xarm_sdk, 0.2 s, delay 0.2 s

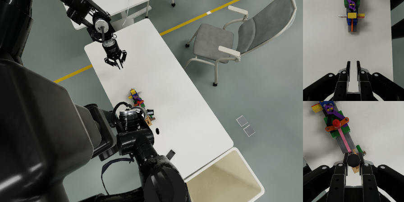R 283 -33 191, 21 18 -96, 90 -42 12, 20. L 284 284 172, -2 -31 -95, -100 1 1, 16. Camera 280 -142 846, 11 21 -97, 89 -46 0
right.set_servo_cartesian([283.2, -33.2, 191.3, 172.9, -14.4, 67.1])
right.set_gripper_position(195)
left.set_servo_cartesian([283.5, 284.3, 171.9, 179.3, -18.0, -90.6])
left.set_gripper_position(153)

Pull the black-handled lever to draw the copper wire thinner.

right.set_servo_cartesian([283.7, -52.5, 194.5, 175.2, -19.8, 66.2])
right.set_gripper_position(46)
left.set_servo_cartesian([283.7, 284.2, 171.9, 179.3, -17.9, -90.6])
left.set_gripper_position(158)
